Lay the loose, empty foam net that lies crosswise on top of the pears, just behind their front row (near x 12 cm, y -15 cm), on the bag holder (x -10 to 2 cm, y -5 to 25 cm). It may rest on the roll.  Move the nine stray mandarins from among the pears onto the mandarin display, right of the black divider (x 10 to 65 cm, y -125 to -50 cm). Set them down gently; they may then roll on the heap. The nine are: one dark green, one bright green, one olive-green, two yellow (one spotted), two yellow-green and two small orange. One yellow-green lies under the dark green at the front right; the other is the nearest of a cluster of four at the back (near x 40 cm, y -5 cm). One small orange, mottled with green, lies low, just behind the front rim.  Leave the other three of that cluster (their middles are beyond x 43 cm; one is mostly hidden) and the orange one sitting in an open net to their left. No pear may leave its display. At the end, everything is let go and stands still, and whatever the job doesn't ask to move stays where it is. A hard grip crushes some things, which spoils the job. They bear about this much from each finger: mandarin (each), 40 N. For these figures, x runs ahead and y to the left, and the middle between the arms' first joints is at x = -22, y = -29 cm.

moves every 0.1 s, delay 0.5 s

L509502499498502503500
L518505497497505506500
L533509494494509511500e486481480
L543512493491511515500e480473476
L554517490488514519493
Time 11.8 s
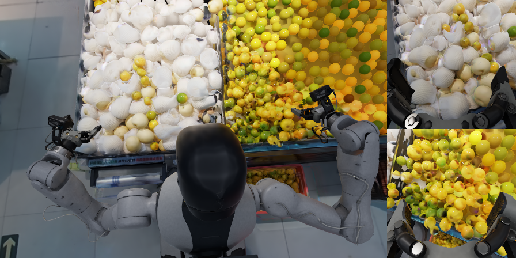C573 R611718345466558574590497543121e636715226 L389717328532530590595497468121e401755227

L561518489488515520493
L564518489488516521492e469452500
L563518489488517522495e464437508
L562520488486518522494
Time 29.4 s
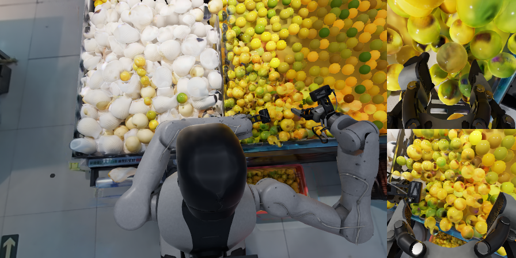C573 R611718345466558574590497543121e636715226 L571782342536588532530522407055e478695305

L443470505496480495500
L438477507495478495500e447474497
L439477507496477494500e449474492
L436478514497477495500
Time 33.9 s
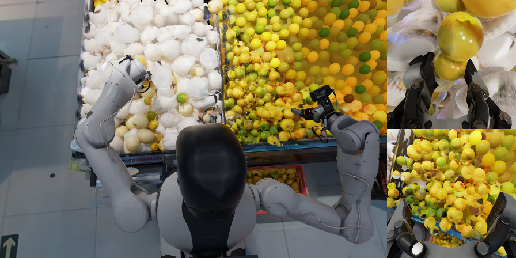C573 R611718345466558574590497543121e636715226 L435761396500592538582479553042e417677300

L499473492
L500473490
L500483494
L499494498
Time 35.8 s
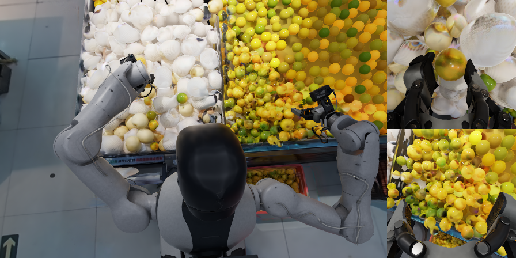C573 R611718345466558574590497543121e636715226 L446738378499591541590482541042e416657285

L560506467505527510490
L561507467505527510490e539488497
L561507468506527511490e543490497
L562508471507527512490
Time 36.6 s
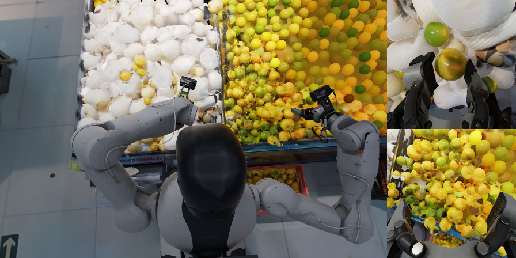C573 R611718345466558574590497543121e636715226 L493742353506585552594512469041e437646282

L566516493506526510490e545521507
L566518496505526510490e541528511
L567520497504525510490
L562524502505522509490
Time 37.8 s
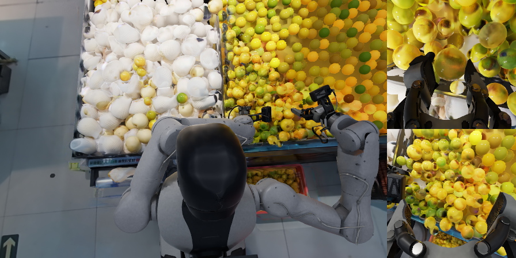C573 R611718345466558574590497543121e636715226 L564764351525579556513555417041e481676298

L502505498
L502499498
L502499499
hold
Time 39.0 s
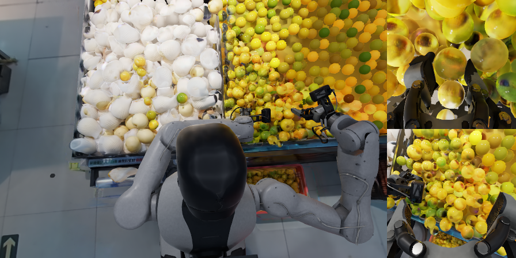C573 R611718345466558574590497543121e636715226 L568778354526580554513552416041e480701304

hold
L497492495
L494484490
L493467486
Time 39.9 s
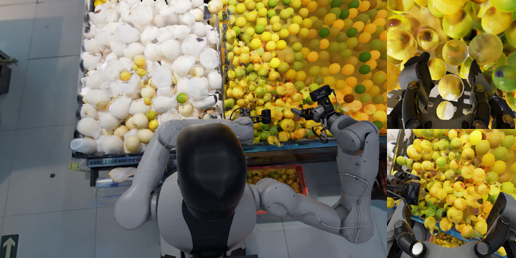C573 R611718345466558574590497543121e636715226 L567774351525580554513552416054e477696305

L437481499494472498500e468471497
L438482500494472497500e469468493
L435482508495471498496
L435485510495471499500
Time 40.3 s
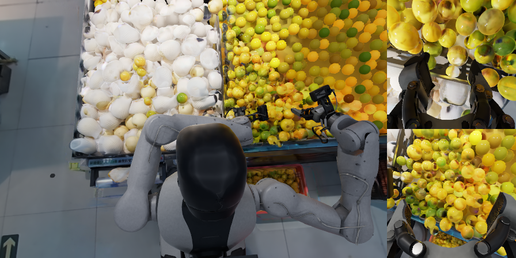C573 R611718345466558574590497543121e636715226 L553756346517582555529549418054e469681305

L437488514495470499500
L438490516494471498500e472481490
L437491521494470498500e474481488
L435489526496469499500
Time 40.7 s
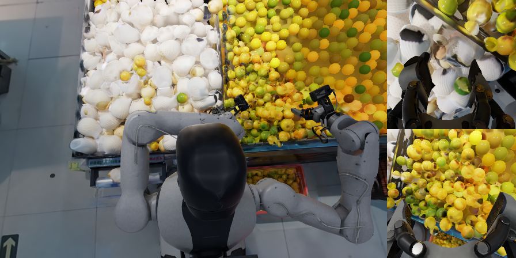C573 R611718345466558574590497543121e636715226 L528748344498587550563540433054e456671304

L437492527495470498500
L438493527494470498500
L437493528494469498500e491492493
L437494528495469498500e498492494
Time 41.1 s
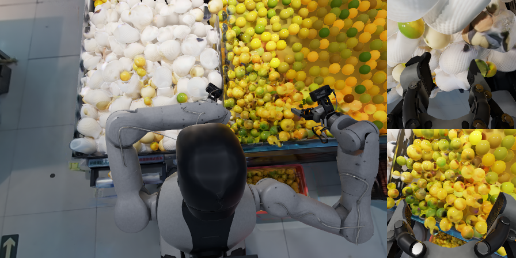C573 R611718345466558574590497543121e636715226 L502744347482591537587533462051e443665301

L436494531496470499495
L438498529495470499495
L447516526495475499500
L456531523496481499500
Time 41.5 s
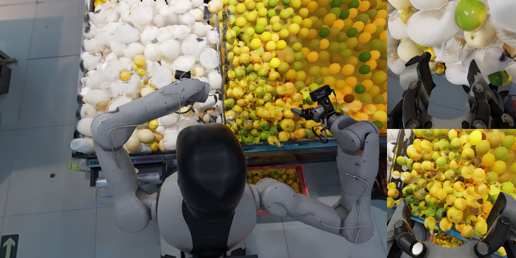C573 R611718345466558574590497543121e636715226 L477741355472594519596529500051e435663298

L473542514497489499500e507525515
L485544510498495500500e508521512
L491534505
L495526503
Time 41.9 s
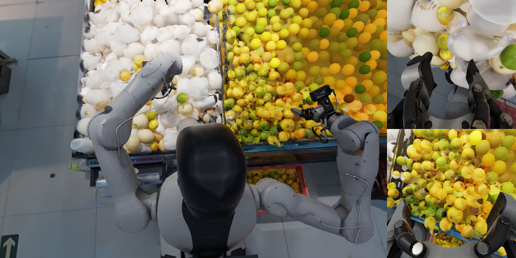C573 R611718345466558574590497543121e636715226 L452739365471596500589527538047e435664299

L498513501
L500505500e504499500
Le505497499
L498500501
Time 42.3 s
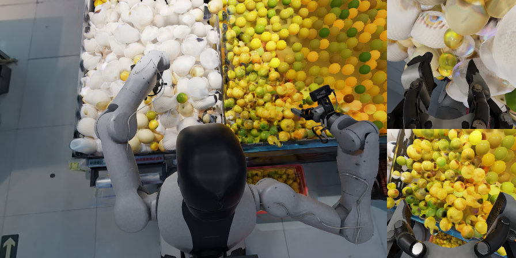C573 R611718345466558574590497543121e636715226 L442754371472596493583527549047e436673304

hold
hold
hold
L496512500
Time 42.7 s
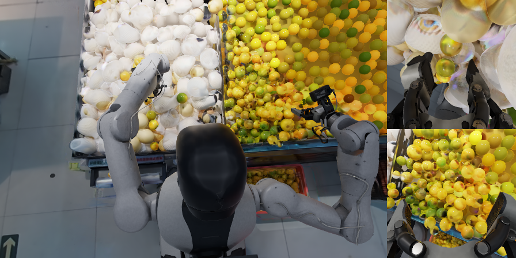C573 R611718345466558574590497543121e636715226 L442759371473596492583528549047e437676306

L493524499
L492532496
L492532496
L495521496e502503501
L498509497e507496500
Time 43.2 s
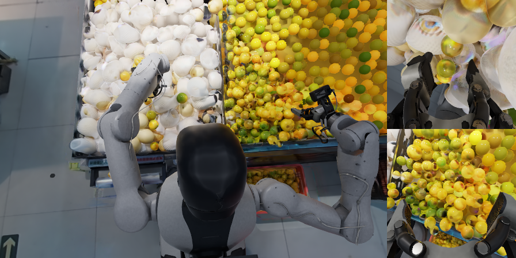C573 R611718345466558574590497543121e636715226 L441759372472596493583528549047e437676306

L497502499500500501474
L498502499500500501475
L498501500500500500482
L499500499500500500484
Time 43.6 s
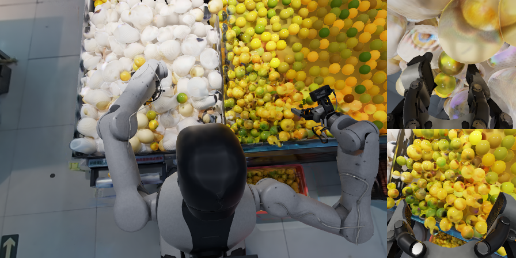C573 R611718345466558574590497543121e636715226 L438770371473596493583527549047e435681307

L500495500500500500484e510492498
L502490500500499500484e513489497
L504482502
L506477503
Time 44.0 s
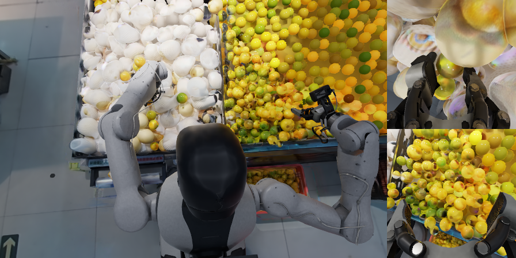C573 R611718345466558574590497543121e636715226 L438771371473596493583527549037e436680307

L508474504
L509472504
L508482502e512490496
L505493501e509494498
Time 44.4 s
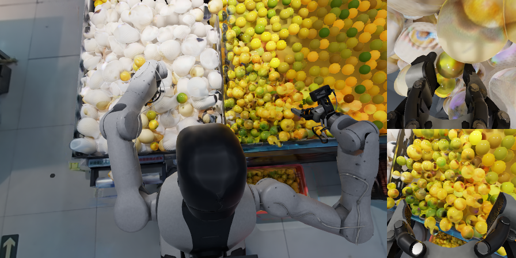C573 R611718345466558574590497543121e636715226 L438769370473596492583527549037e439677307

L498499501
hold
hold
hold
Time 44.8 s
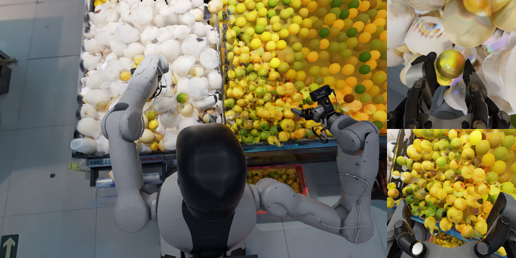C573 R611718345466558574590497543121e636715226 L441760371473596492582527550037e442674305

hold
L501490499
L502481497
L507466494501502500490
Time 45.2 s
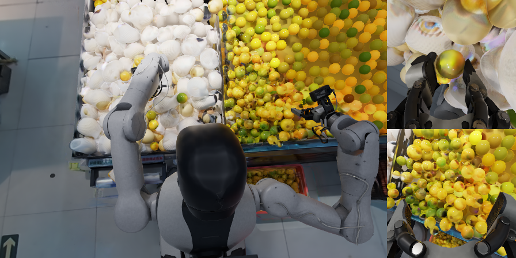C573 R611718345466558574590497543121e636715226 L441759371473596492582527550037e444672305

L510456491501503500490
L528457485504508499490e514461474
L543464479506513498490e515458468
L553481472506517498490
L558495473507519496490
L562504470506519495490
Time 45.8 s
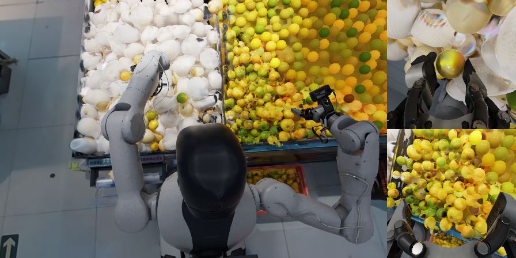C573 R611718345466558574590497543121e636715226 L443750369473596492583527548037e445666302

L561504471506519496490
L562505471506519496490e515487482
L562506471506519496490e520488483
L561506473507520497490
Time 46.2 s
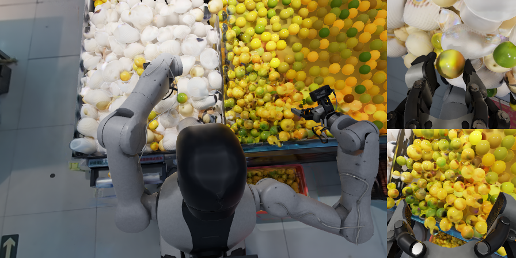C573 R611718345466558574590497543121e636715226 L461740362476597506592521534037e449652291

L562506475507520496490
L564507478506520496490
L564508480506520496490
L565510484506520496490
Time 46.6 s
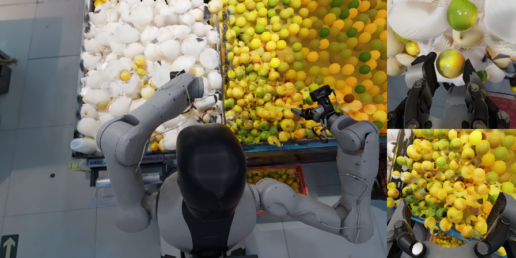C573 R611718345466558574590497543121e636715226 L486742353485597521599513510037e453647285

L565511486506520496490
L566511491507520495490
L567511493507519495490
L566512495506519496490e524528517
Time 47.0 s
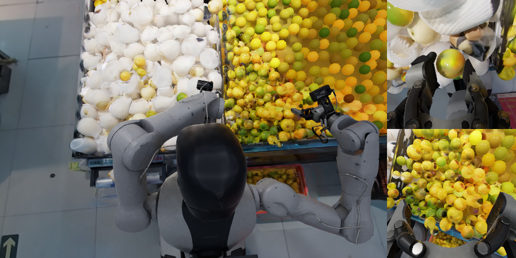C573 R611718345466558574590497543121e636715226 L511745345498594533598508483037e460646283

L566512496506519496490e522533519
L562520498504516495490
L558527500504515496490
L539536507503509498490
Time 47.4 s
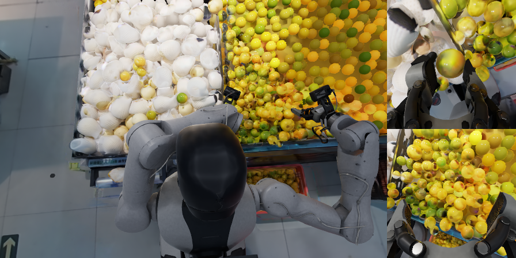C573 R611718345466558574590497543121e636715226 L538749343514590541590506456037e471652285

L528543506499504497490
L517540504497501498490
L511534502496499498490
L508525502497499499490
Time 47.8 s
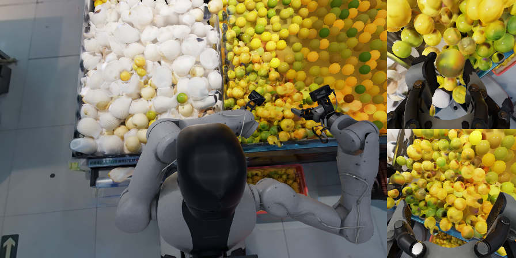C573 R611718345466558574590497543121e636715226 L564755344529585544576508435037e480666291

L506521501
L504511499498499498490
L502504497
hold
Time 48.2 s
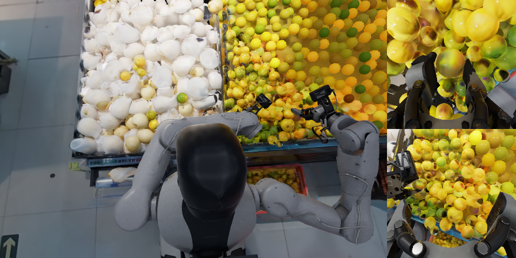C573 R611718345466558574590497543121e636715226 L573769349533583545571509430037e480692303

hold
hold
hold
hold
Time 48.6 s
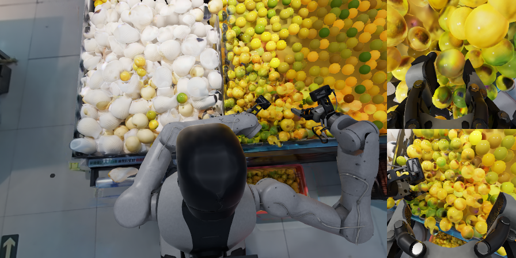C573 R611718345466558574590497543121e636715226 L575776350534583544571508430037e480707304

hold
L500500500500500500514
L500499500500500500514
L500499500500500500511
Le502495499
Le502495499
hold
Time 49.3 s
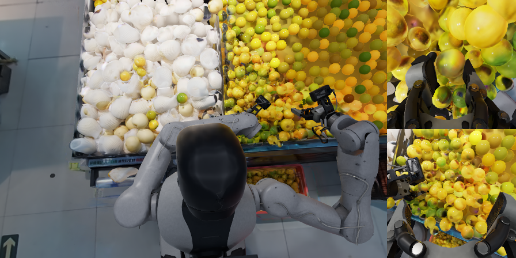C573 R611718345466558574590497543121e636715226 L575776350534583544571507430038e479707304

hold
hold
L497493495
L493484491
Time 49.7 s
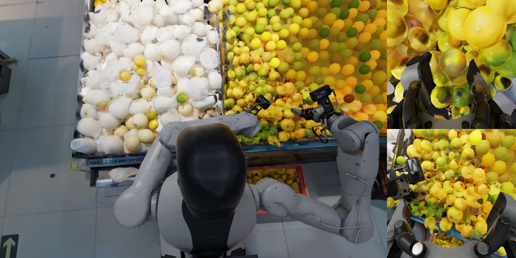C573 R611718345466558574590497543121e636715226 L575775350534583544572507431049e479707304

L491467489
L490454488e488457503
L475451491499501501500e475448505
L457454497501502503500
L443468502499503503500
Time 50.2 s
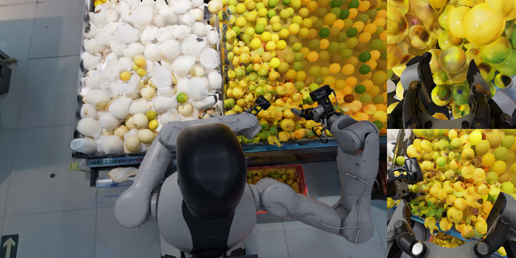C573 R611718345466558574590497543121e636715226 L574774349534583544571508430049e478704305

L438479501498504503500
L433486502497504504500e441464496
L433487501497504504500e443461488
L430487506499503504500
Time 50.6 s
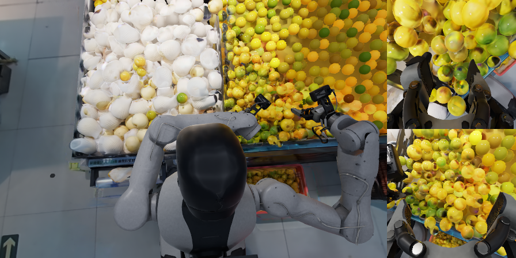C573 R611718345466558574590497543121e636715226 L566758343533585542570507429049e469690307

L431490506498503504500
L432492505497503504500e447478476
L432492505497503504500e450478471
L431493508498503504500
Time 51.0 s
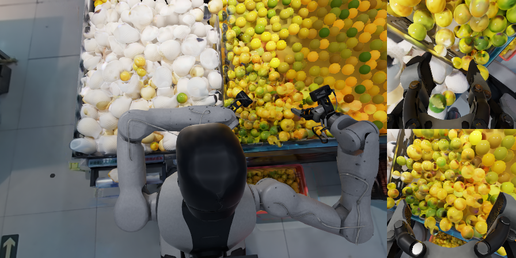C573 R611718345466558574590497543121e636715226 L542750342532588536565507425049e447678307

L431495508498503504500
L431497507497503503505
L432497507497503503505
L432498507497502503500e463506470
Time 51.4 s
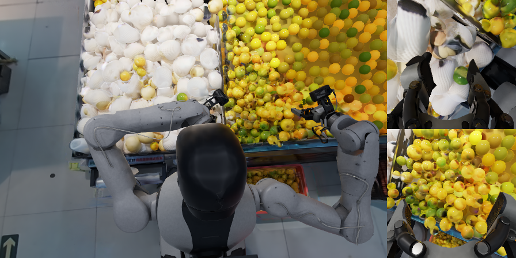C573 R611718345466558574590497543121e636715226 L514746342529591530560507420049e425669299

L433498507497502503500
L433499508498502504500
L433500509498502503500
L441511511497502502500
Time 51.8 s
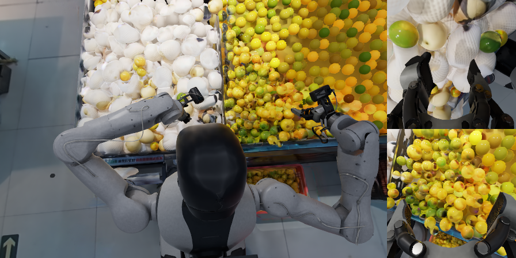C573 R611718345466558574590497543121e636715226 L486745343525594524554507416052e406668286

L448522514498501502500
L467533512
L482538510498499500500
L493532506
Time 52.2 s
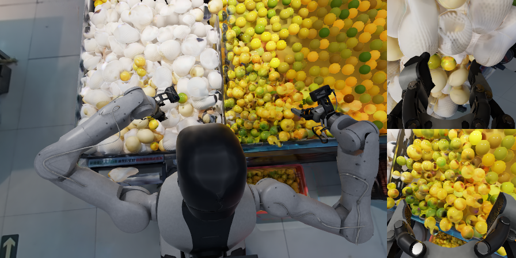C573 R611718345466558574590497543121e636715226 L459744344521596519548507412054e394672275

L497524505
L501512503
L500505500
hold
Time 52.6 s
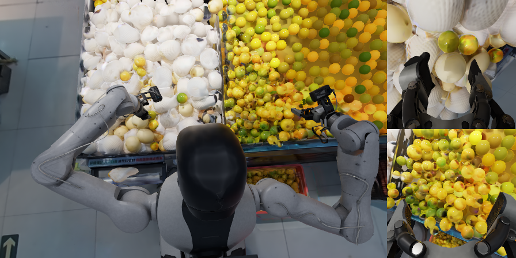C573 R611718345466558574590497543121e636715226 L441754349519597517546507411054e389677272

hold
L503512502
L505524504
L505532503
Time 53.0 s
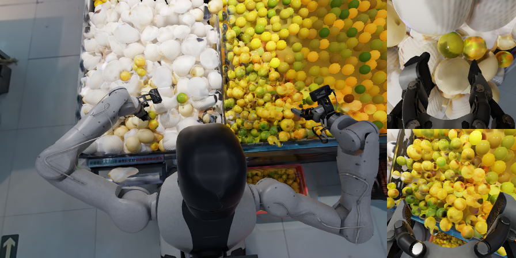C573 R611718345466558574590497543121e636715226 L440762351519597516546506411054e389680275

L506532504
L504521502
L501510500
L500504500500500500473
L500503499500500500473
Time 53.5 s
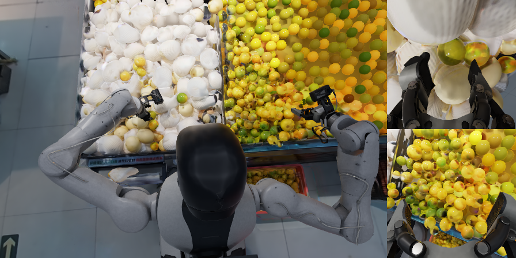C573 R611718345466558574590497543121e636715226 L441767352519597516546506411054e390681277

L501502498499500500482
L501501498499500499484
L500495497499500499485
L499490496500500499485
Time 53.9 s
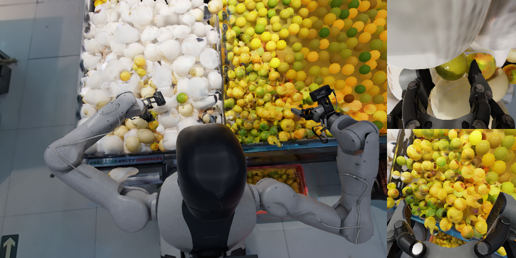C573 R611718345466558574590497543121e636715226 L442774354519597516546506411050e392683280

L497482497
L496477497
L495472498
L495470497
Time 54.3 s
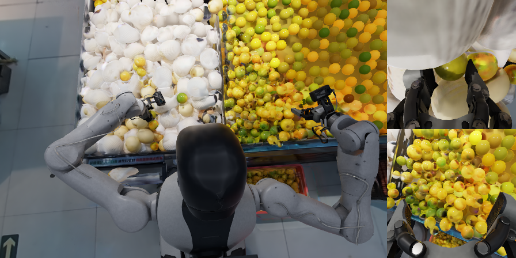C573 R611718345466558574590497543121e636715226 L442774353519597516546506411043e392683280

L498480499
L500492501
L500498501
hold
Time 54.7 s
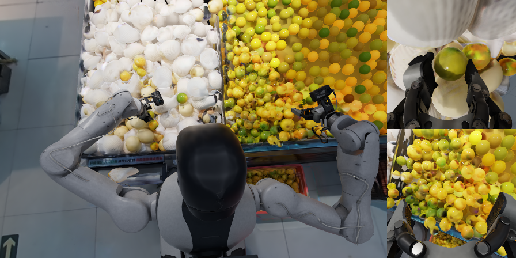C573 R611718345466558574590497543121e636715226 L441768351519597515546505411043e390681277

hold
hold
hold
L501489498
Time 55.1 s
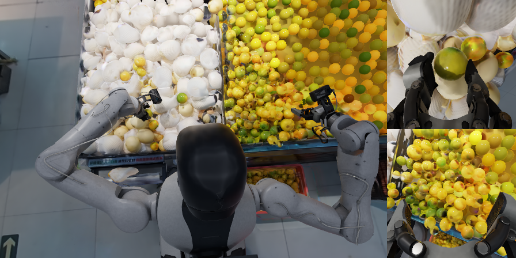C573 R611718345466558574590497543121e636715226 L440762351519597516546506411043e389680274

L501479495
L511465491
L520455487
L542463488501498498490
L559476490501496497490
L568491490501497498490
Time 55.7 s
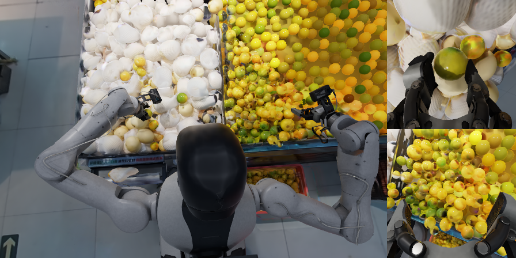C573 R611718345466558574590497543121e636715226 L440760350519597516546505411043e389679274

L570497492501497498490
L571502491500497497490
L570503491500497497490
L570503492500497497490
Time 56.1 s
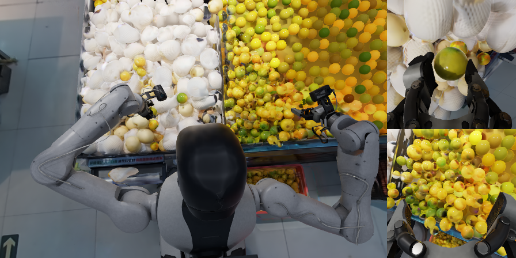C573 R611718345466558574590497543121e636715226 L452746346520597516550504413043e392673273

L570503492501497497490
L570505491501496497490
L571507491500496497490
L571510491500496497490
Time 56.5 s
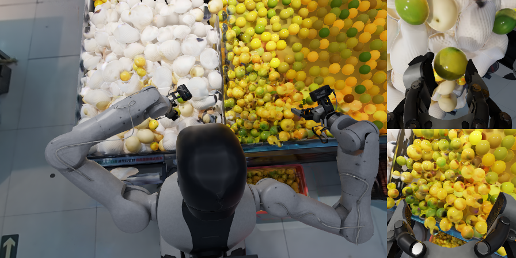C573 R611718345466558574590497543121e636715226 L480744344523595519556503417043e405667285

L570512490500496497490e561501512
L569515489500497497490e563503507
L567516492501496498490
L563523492501496497490
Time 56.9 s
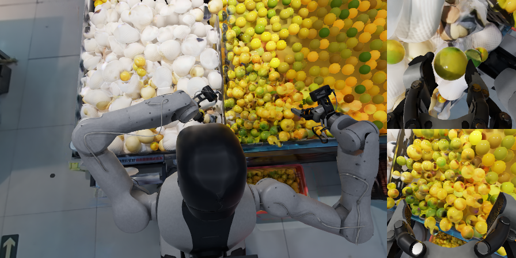C573 R611718345466558574590497543121e636715226 L508745342526594522561502421043e424665296

L562528491501496497490
L545539497500497498490e547528500
L532546502
L514544507
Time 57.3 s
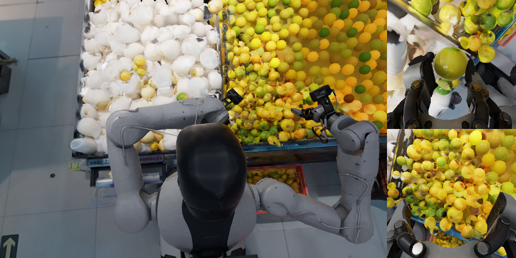C573 R611718345466558574590497543121e636715226 L537750340528593524566499425043e448667302

L508536505
L505527505
L503523504
L502513503e502514503
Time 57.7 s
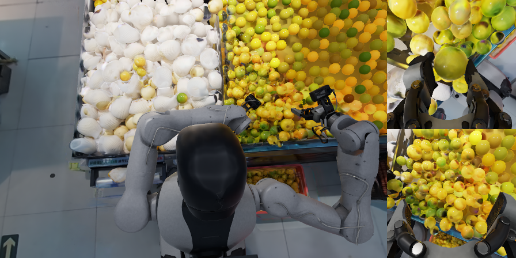C573 R611718345466558574590497543121e636715226 L559763339531591526569497428043e468676304

L500505501e499508503
hold
hold
hold
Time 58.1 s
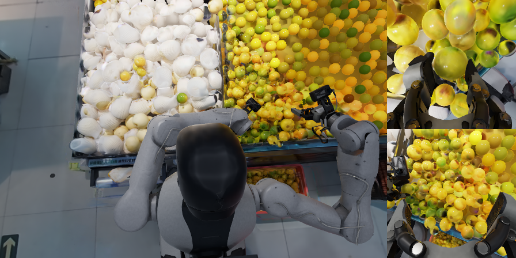C573 R611718345466558574590497543121e636715226 L562776341530592526570497428043e474685304

L499500500500499500514
L499499500500500500514
L500499500500500500511
hold
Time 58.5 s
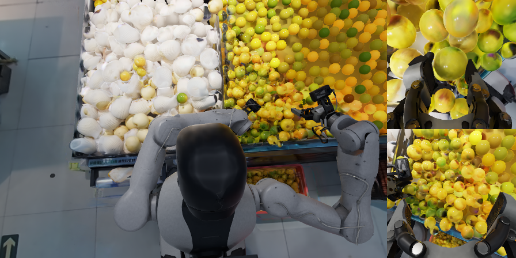C573 R611718345466558574590497543121e636715226 L562778341530592526570498428043e474688305

hold
hold
hold
L497491498
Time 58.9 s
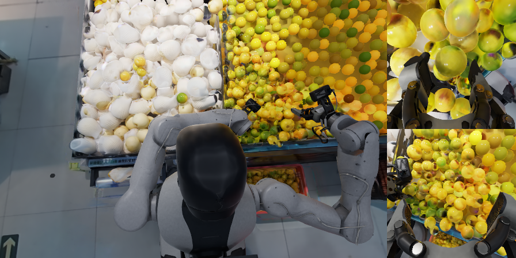C573 R611718345466558574590497543121e636715226 L562778341530592526570498429055e474688305

L494482495
L493466493
L492455492
L476450497501506501500
L460453501501511503500
L445465509502514504500
